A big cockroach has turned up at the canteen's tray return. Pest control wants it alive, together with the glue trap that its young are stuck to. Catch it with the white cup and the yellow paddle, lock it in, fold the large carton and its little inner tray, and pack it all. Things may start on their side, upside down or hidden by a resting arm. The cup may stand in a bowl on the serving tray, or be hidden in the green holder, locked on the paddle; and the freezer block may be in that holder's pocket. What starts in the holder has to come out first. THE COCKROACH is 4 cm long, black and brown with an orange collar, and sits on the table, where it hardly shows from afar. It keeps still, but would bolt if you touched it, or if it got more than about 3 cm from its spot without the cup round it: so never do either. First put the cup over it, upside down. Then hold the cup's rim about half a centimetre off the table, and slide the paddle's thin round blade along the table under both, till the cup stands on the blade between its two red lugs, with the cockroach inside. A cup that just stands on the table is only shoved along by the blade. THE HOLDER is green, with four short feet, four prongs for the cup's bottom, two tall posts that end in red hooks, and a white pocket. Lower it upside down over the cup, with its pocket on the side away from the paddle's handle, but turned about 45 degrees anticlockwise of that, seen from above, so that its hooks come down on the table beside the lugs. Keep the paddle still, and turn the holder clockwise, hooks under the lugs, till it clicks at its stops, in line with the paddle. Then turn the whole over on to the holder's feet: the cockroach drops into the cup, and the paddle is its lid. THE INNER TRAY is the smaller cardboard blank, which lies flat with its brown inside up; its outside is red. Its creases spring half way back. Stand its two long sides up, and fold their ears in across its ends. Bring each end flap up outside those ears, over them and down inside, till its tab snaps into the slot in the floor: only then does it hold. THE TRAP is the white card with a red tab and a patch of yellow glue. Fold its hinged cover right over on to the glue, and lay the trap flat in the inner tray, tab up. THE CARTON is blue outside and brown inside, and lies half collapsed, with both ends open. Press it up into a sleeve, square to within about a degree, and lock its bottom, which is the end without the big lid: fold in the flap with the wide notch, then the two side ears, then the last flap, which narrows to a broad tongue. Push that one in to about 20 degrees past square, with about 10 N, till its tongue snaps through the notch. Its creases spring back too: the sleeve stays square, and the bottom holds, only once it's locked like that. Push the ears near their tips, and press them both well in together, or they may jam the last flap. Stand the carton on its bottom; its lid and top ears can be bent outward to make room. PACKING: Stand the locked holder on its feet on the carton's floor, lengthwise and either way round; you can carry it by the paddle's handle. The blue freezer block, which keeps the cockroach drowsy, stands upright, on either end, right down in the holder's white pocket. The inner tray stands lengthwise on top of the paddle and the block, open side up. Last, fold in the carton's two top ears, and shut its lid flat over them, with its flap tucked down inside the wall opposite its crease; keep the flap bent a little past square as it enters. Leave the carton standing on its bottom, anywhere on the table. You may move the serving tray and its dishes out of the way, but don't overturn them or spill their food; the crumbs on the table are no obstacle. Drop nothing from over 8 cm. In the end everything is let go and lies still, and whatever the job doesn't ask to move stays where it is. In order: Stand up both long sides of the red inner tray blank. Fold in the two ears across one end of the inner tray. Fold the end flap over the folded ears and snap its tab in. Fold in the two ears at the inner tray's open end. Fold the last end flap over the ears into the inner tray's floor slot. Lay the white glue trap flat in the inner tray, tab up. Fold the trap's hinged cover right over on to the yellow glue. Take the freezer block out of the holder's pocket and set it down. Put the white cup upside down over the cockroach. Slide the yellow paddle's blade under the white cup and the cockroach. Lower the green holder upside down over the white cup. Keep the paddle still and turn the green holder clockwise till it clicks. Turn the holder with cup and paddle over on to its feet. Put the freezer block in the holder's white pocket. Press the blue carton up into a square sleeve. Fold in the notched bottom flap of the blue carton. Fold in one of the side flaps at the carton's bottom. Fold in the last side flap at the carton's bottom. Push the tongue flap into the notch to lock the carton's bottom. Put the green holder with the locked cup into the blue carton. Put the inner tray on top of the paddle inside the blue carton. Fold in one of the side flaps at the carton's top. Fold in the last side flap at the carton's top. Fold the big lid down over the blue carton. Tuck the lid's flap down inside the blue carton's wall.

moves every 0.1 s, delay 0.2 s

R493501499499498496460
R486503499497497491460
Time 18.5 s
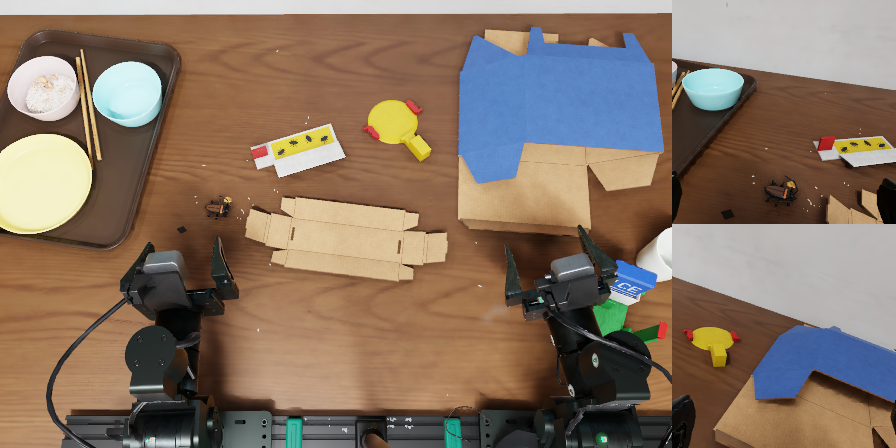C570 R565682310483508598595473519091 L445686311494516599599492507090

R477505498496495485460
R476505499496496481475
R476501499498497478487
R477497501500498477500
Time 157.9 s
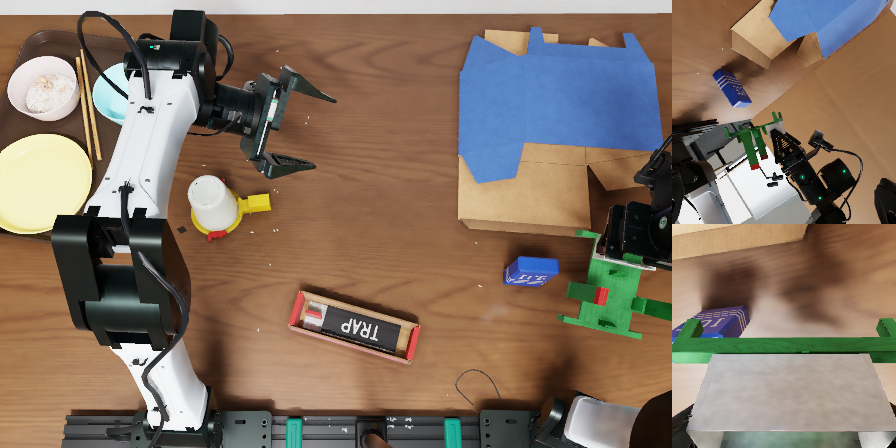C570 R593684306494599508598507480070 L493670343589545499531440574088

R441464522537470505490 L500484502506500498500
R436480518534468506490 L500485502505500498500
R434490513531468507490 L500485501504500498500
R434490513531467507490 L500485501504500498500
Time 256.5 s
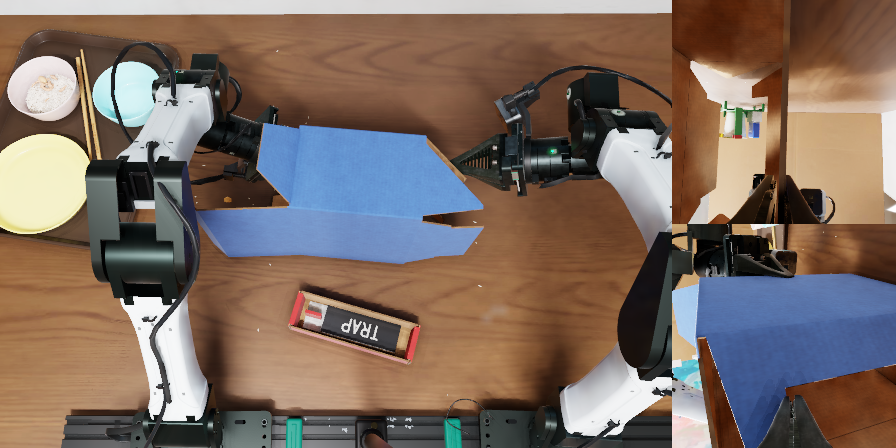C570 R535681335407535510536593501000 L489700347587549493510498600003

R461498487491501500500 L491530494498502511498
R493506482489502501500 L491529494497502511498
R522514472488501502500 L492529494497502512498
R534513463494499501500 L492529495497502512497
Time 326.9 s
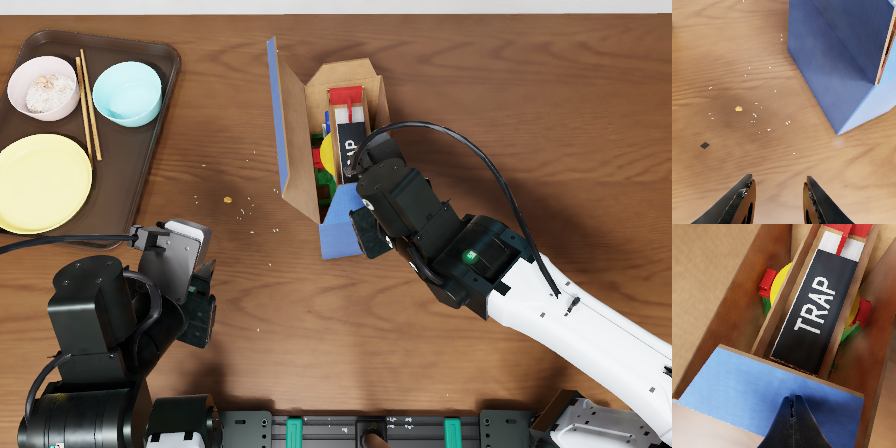C570 R507677324470573562589499545000 L458662297524565572595501468022

R501500510504500500500
R501463516509502503500
R498447530513504504500
R494441543515505505500
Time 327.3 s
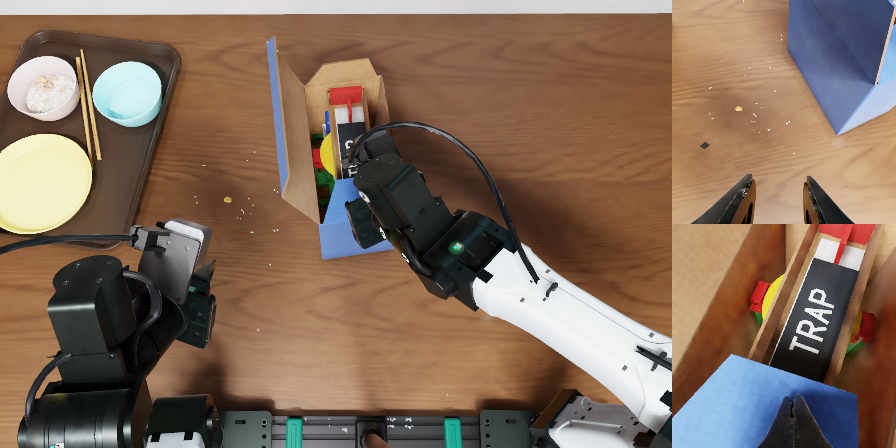C570 R506679329470570565590499543000 L458662297524565572595501468022

R493462554511507502500
R493482561507508500500
R492491565506508500500
R492490565506508501500
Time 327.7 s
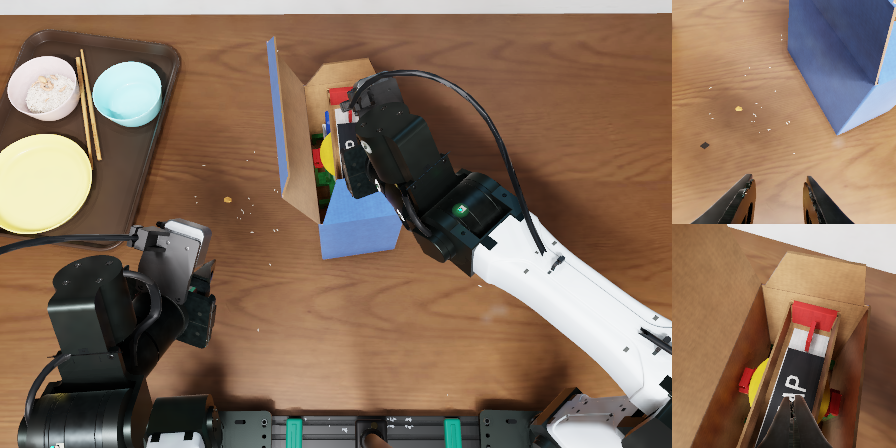C570 R504665346472560575594499535000 L458662297524565572595501468022

R491489564506505501500
R490491564505503501500
R491500558503501500500
R491510551
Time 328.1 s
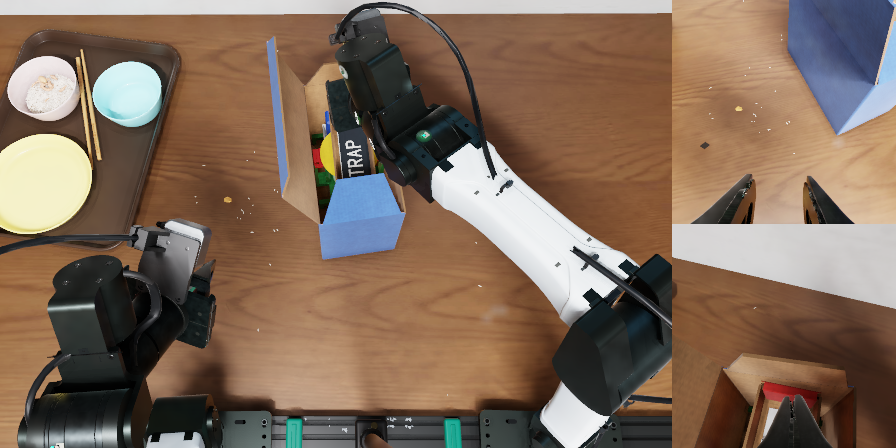C570 R501665366478557579596499527000 L458662297524565572595501468022

R493528529499497499500
R494541510498496499500
R493528485497496499500
R493517467494496497500
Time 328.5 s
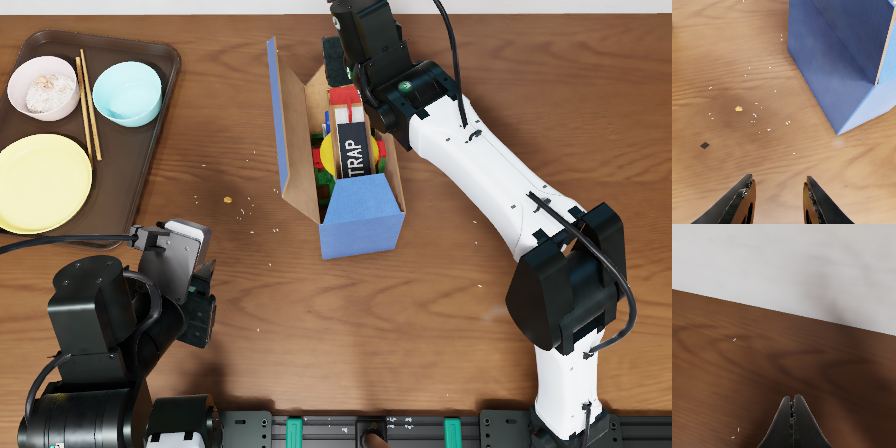C570 R501670383481555582597499523000 L458662297524565572595501468022

R496521456488496495500
R498522455486497495500
R496521459486497497500
R495517461486497498500
